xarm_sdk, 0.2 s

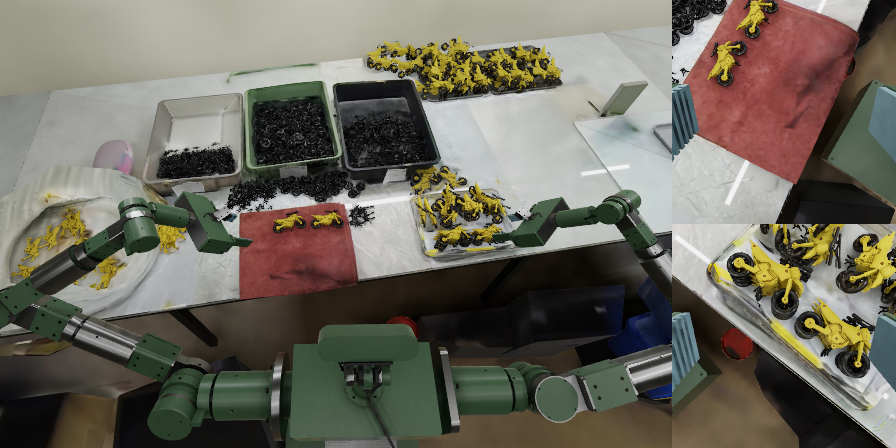R 449 -454 212, 38 40 -83, 72 -70 -1, 86. L 389 299 324, 32 -49 -81, -84 -54 -1, 86. Camera -110 46 1136, 53 0 -85, -2 -100 -1
right.set_servo_cartesian([449.4, -454.3, 211.8, -179.6, -33.9, 45.7])
right.set_gripper_position(848)
left.set_servo_cartesian([389.4, 298.9, 323.8, -179.6, -35.6, -57.9])
left.set_gripper_position(847)

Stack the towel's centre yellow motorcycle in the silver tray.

finish()
